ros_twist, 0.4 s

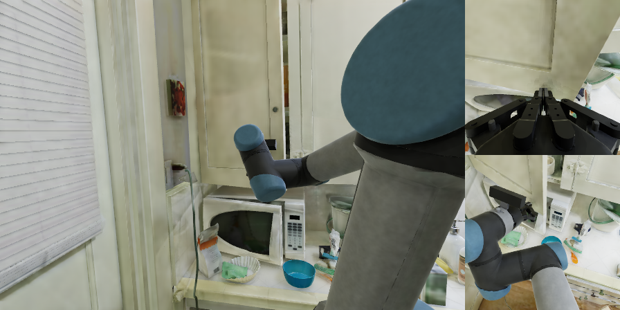R 462 -94 381, 50 -65 -57, -79 -61 0, 1. Camera -157 427 554, 85 -52 -9, -52 -85 -3

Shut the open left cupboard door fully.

twist: {linear: {x: 0.029, y: -0.051, z: 0.001}, angular: {x: 0.00, y: 0.00, z: 0.00}}
gripper: {position: 0.000}
